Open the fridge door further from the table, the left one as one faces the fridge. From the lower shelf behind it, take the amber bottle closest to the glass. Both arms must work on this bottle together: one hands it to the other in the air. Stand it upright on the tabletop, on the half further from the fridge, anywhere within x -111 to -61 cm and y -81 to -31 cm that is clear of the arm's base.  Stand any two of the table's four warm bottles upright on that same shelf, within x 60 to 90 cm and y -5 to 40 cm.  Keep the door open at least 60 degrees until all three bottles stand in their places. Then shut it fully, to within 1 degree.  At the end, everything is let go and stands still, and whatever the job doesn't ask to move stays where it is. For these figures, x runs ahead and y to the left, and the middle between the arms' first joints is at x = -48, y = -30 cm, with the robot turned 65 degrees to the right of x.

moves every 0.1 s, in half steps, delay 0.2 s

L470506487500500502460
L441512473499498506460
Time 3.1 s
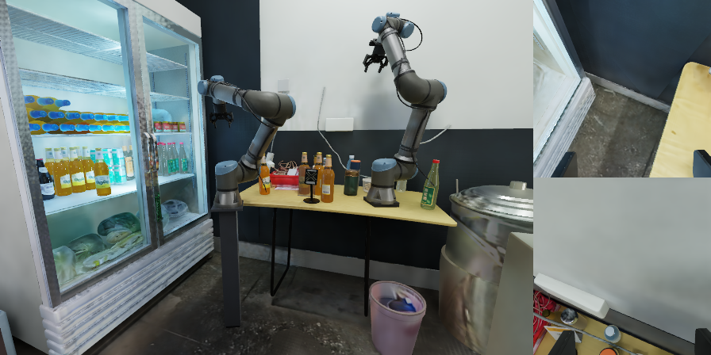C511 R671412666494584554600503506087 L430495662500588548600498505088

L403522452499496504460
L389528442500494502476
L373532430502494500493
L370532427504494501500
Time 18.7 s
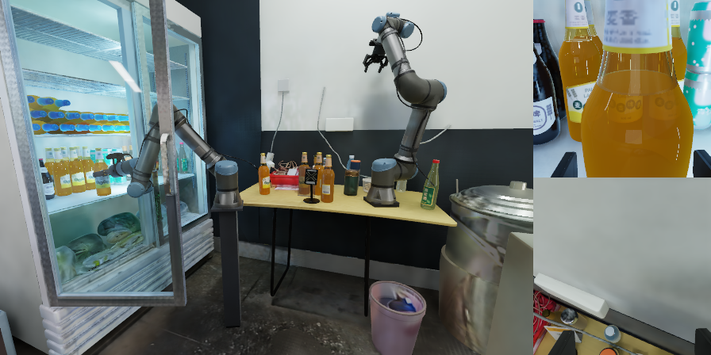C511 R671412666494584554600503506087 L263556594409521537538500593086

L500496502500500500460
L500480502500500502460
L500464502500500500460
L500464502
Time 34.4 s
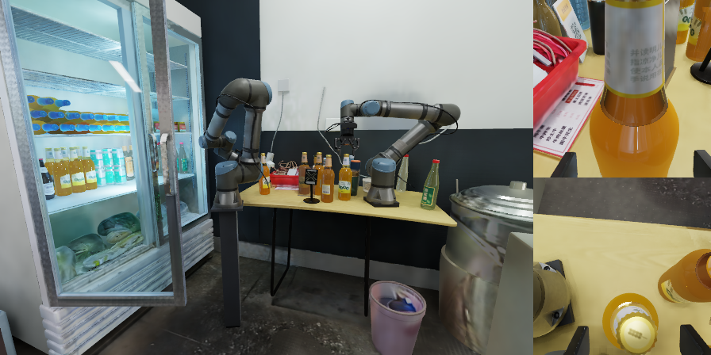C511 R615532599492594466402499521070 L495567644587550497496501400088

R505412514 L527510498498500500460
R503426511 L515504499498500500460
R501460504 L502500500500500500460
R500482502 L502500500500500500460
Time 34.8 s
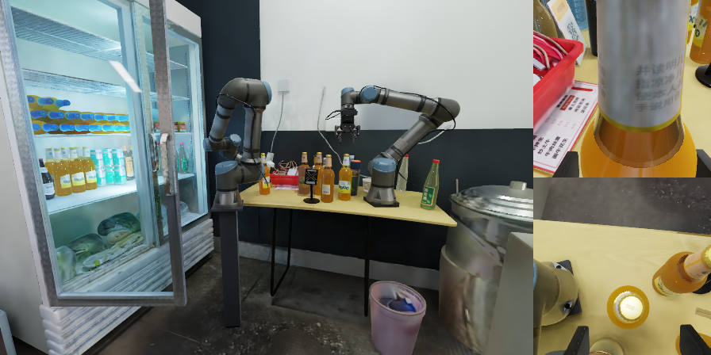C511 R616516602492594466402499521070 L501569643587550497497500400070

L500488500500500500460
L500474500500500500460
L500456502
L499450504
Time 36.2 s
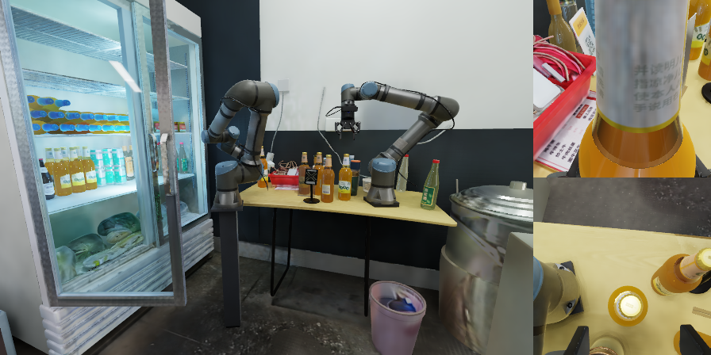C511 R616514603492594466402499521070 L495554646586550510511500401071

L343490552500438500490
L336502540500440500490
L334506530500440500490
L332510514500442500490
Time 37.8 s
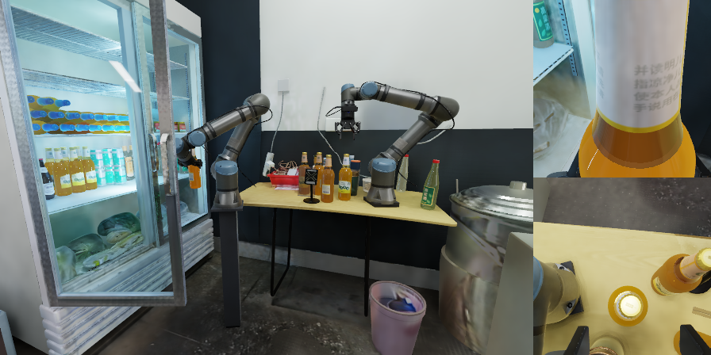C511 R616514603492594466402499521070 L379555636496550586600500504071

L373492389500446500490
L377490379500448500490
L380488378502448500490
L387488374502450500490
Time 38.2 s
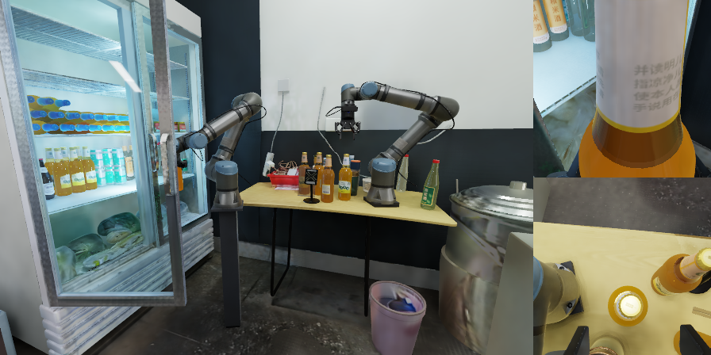C511 R616514603492594466402499521070 L359554618472550581594500533071

L389486372502452500490
L391486373500454500490
L389482372500454500490
L390484378500458500490
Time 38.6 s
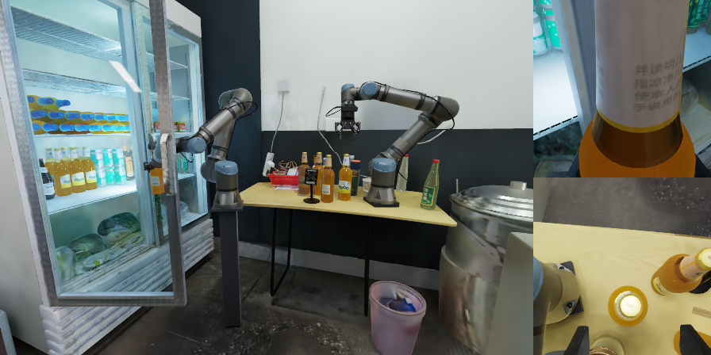C511 R616514603492594466402499521070 L336552593445550567578500563071

L388484384500460500490
L380484394500462500490
L371484403500460500490
L357486428500462500490
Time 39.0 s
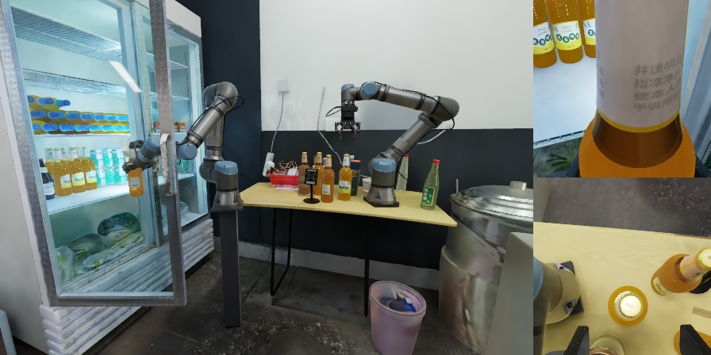C511 R616514603492594466402499521070 L316549571430550551559500581071

L347488450500464500490
L347492494502476500490
L354498518502486500490
L361502546
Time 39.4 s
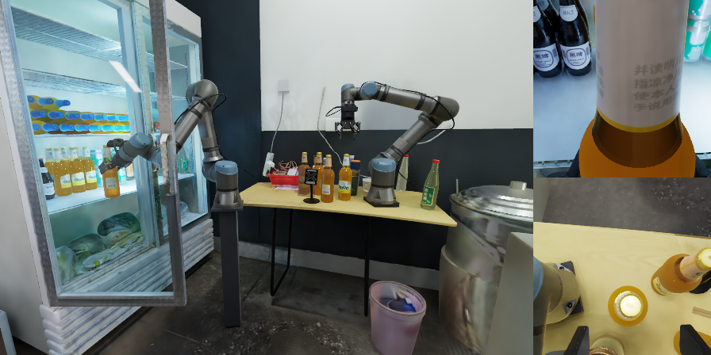C511 R616514603492594466402499521070 L289547561421550534539500592071

L364504551
L376504554
L383504548
L406508539
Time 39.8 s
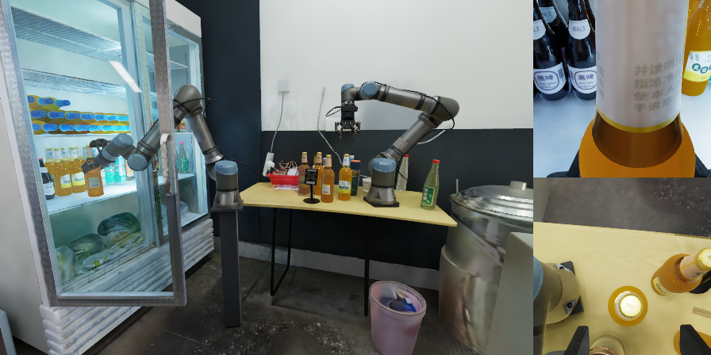C511 R616514603492594466402499521070 L268548568420550533538499593071

L422512532
L443518523
L450516521
L472512512
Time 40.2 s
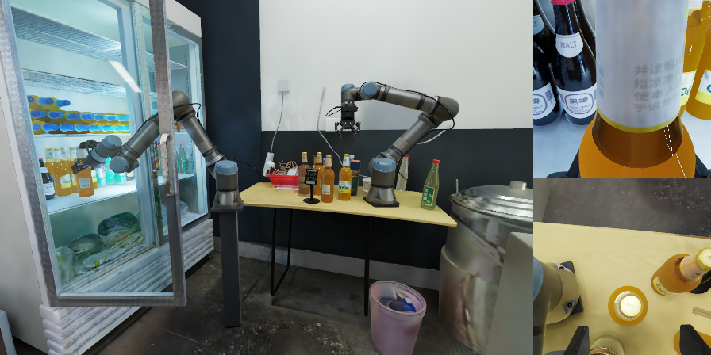C511 R616514603492594466402499521070 L250550576420550533538499593071

L488502507
hold
hold
hold
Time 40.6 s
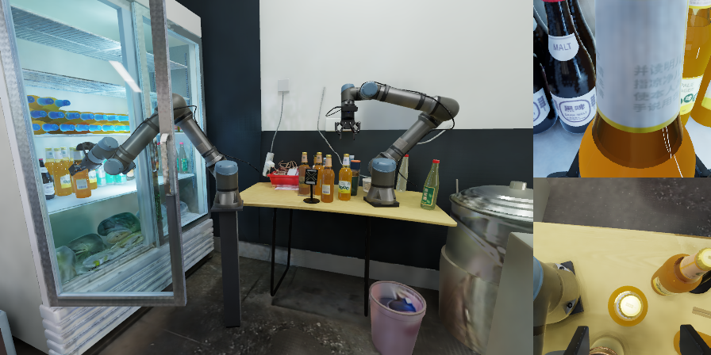C511 R616514603492594466402499521070 L246552577420550533538499593071

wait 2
L500500500
L500502500
L500504500
L500508500
L500508500
L500510500
L500510500
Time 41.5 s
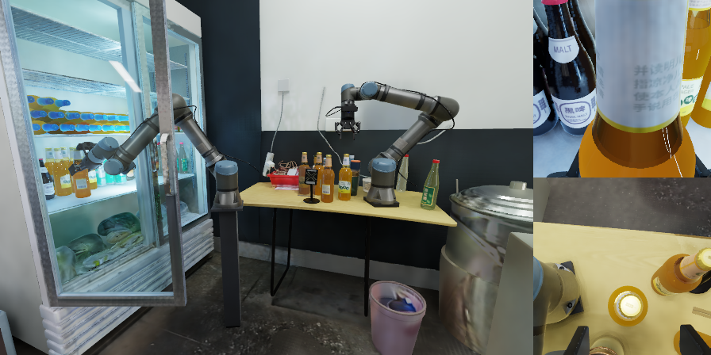C511 R616514603492594466402499521070 L246552577420550533538500593071

L500512500
L500510500
L502510500
L502510500
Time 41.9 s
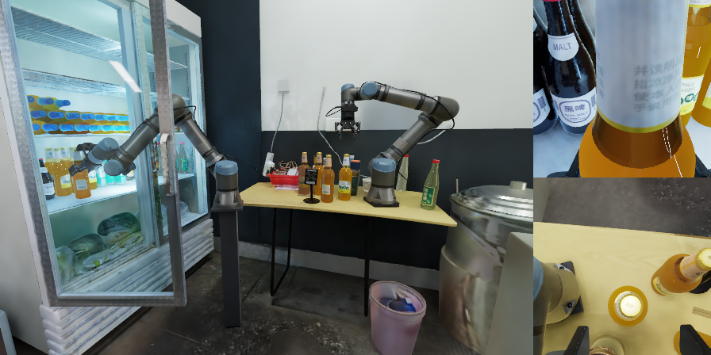C511 R616514603492594466402499521070 L246553577420550533538500593071

L502512500
L500512500
L500512500
L500500500500500500490
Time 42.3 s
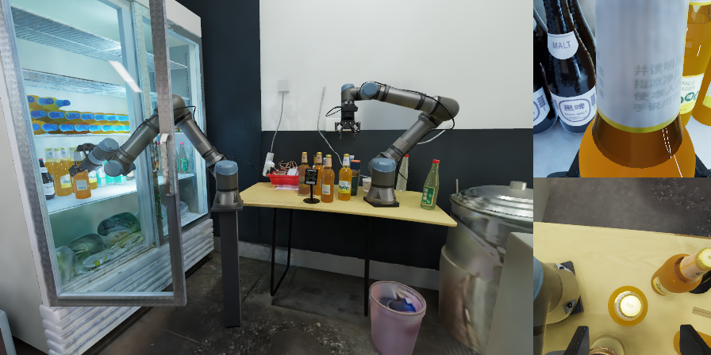C511 R616514603492594466402499521070 L246553577419549533538500593071

hold
hold
hold
L500500500500500500518
L502500500500500500518
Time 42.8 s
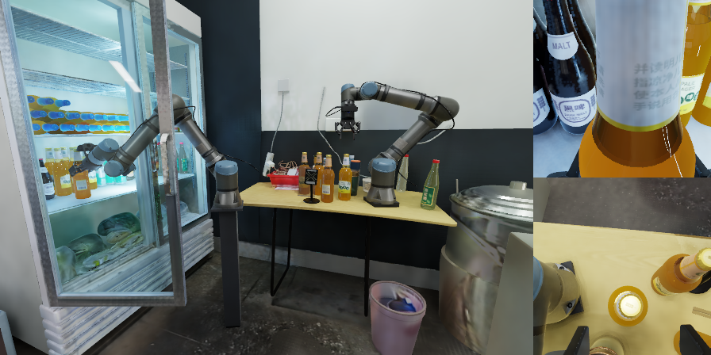C511 R616514603492594466402499521070 L246553577419549533538500593071

L516500494500500500518
L528500488500500500511
L560500475
L578498466
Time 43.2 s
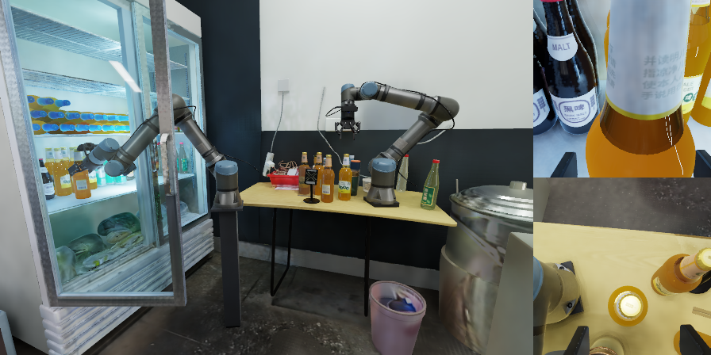C511 R616514603492594466402499521070 L248553577419549533538500593088

L612498462499504498500
L626500463497508495500
L650506483495520488500
L657512499494528484500
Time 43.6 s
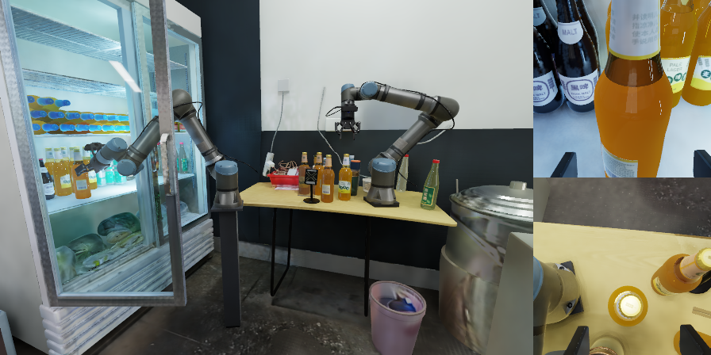C511 R616514603492594466402499521070 L266552571421550534540501592088

L663514525490536481500
L659516539488540483500
L655518558487544485500
L650518568487546486500
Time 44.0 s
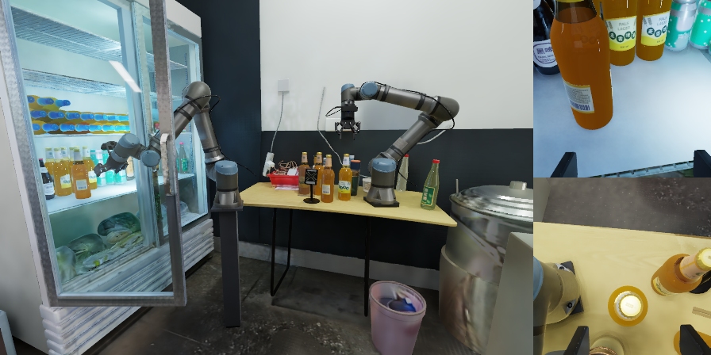C511 R616514603492594466402499521070 L294554574435560546558500582088

L645518579488550489500
L642516584488552489500
L636516591490554491500
L635516595489556493500
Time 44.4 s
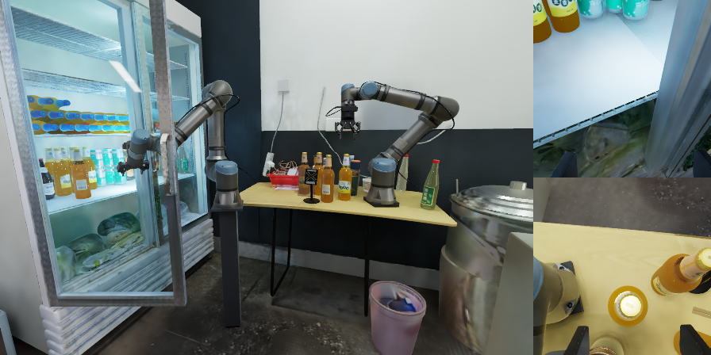C511 R616514603492594466402499521070 L321557587456568558580501560088

L634516599491560496500
L634514601491562496500
L633510603492564498500
L633508603494564499500
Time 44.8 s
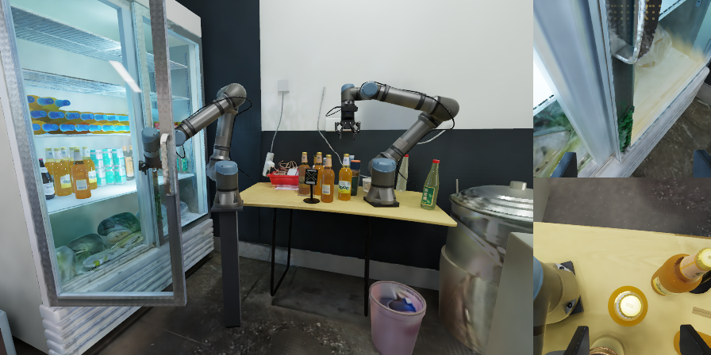C511 R616514603492594466402499521070 L342558602477573565595501533088

L634506601498566500500
L636506599500566498500
L638504593502568499500
L639500589504568499500
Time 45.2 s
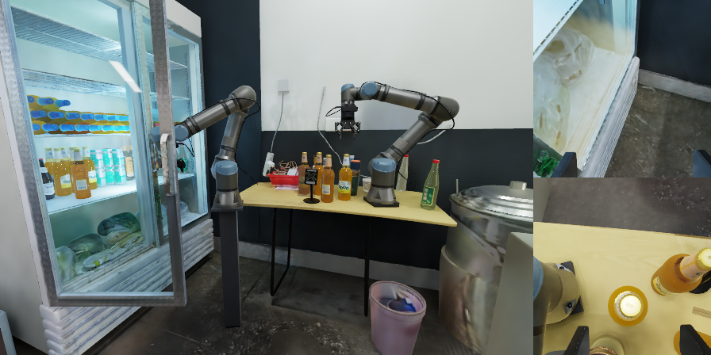C511 R616514603492594466402499521070 L369560623508575566599501487088

L642496584507568498500
L645494581507568496500
L649490573508566492500
L650490568508566492500
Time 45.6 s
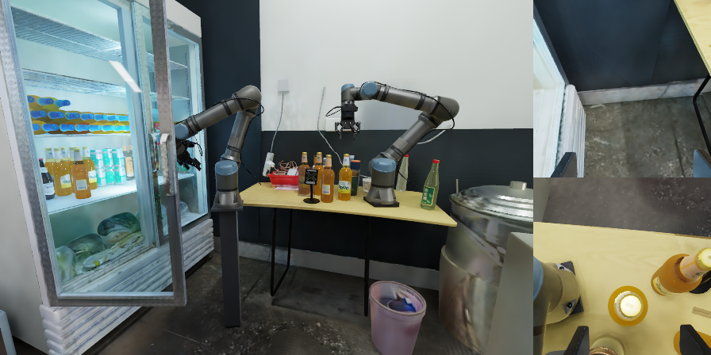C511 R616514603492594466402499521070 L394559638536572559585501448088

L653486558509564488500
L654486554509564488500
L658480545510562484500
L659480541510560484500
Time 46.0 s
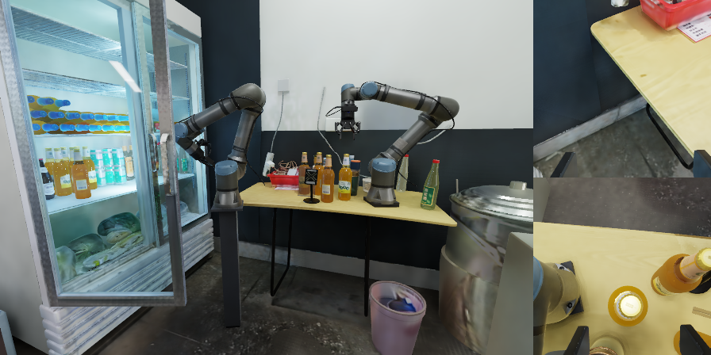C511 R616514603492594466402499521070 L422557650561566543557500418088

L661476533507558481500
L659476531505556481500
L661474523503554478500
L660474519504552476500
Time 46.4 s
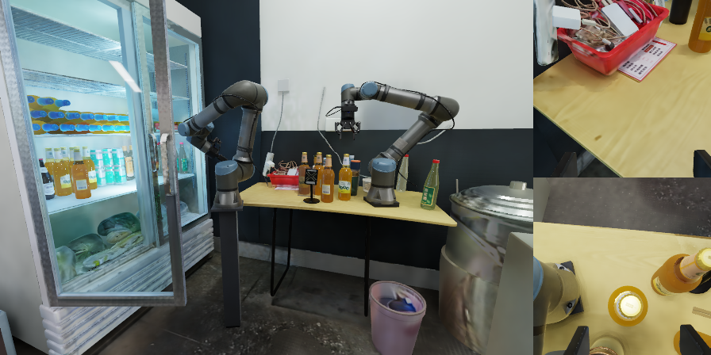C511 R616514603492594466402499521070 L451552656580557519524500403088

L662474513500548475500
L660474512499546477500
L661476506497544479500
L662478503497542479500
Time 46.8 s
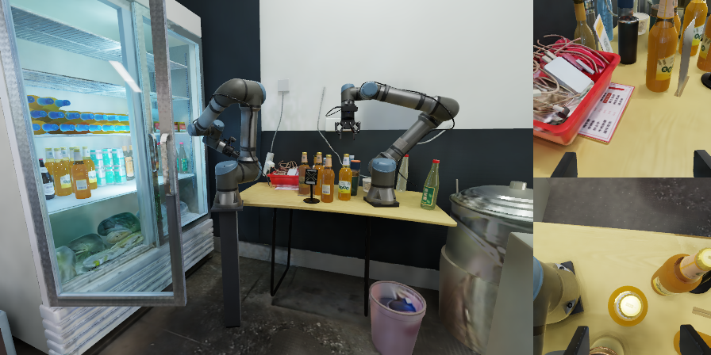C511 R616514603492594466402499521070 L480547659589545494493500400088

L662482494493540478500
L661484490493538480500
L659490479492538482500
L659494473492538484500
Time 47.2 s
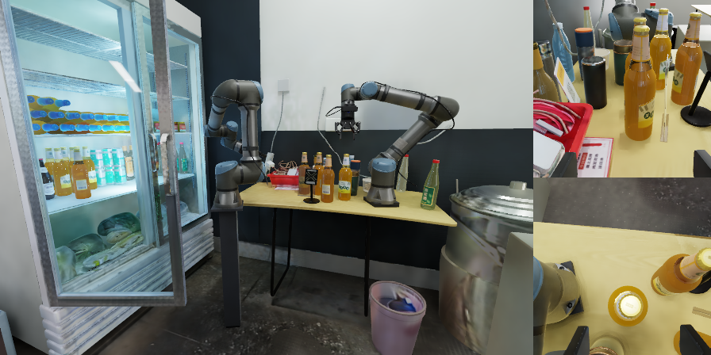C511 R616514603492594466402499521070 L509543659590532469468500405088

L641502462493536486500
L625506461493534488500
L592510461494526492500
L574510467495522495500
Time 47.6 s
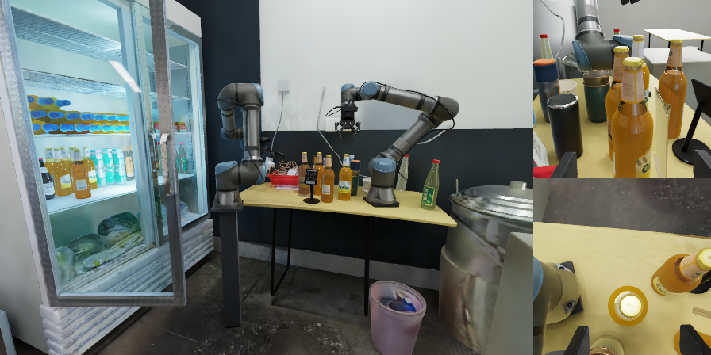C511 R616514603492594466402499521070 L535543653583523449447500415088

L538506480497512497500
L518504492
hold
hold
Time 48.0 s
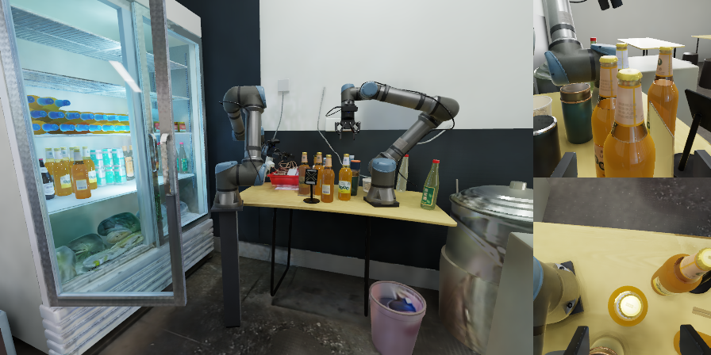C511 R616514603492594466402499521070 L544544649578520440439500421088

hold
L528502480
L555498460
L571498443
L569498447
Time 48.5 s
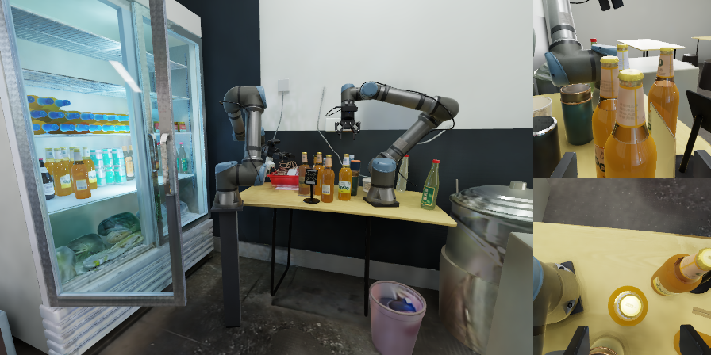C511 R616514603492594466402499521070 L548544646578519440439499421088

L561504451
L558506455
L549508460
L546506464
